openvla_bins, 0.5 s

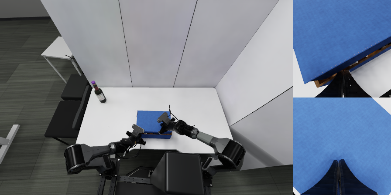R 107 195 918, -36 15 92, 72 -58 37, 0. L -46 262 913, 32 0 95, 85 43 -29, 0. Camera 1022, -1 -55 -84

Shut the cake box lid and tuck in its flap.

127 133 132 127 129 128 0 130 145 117 128 128 128 0
